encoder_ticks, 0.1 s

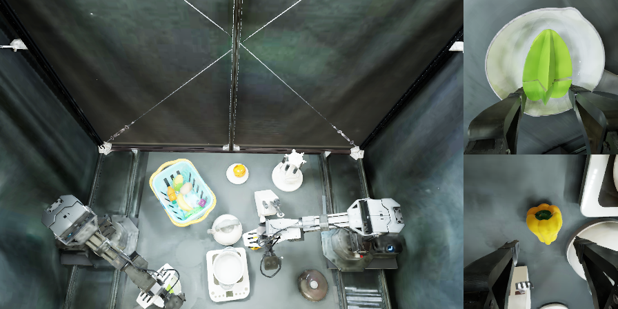R joints -1 4 26 2 54 -100, 1 -110 82, -1 8 -100, -17 98 8, 61. L joints -38 0 43 1 47 -1, -159 256 34, 0 0 -100, -80 60 0, 46. Camera -225 18 1247, 45 -2 -89, 1 -100 2
2040,2091,2348,2066,2662,912,61,1621,2048,2542,2056,2580,2031,46

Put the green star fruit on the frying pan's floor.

2043,2092,2345,2065,2664,914,59,1622,2049,2543,2054,2580,2032,40
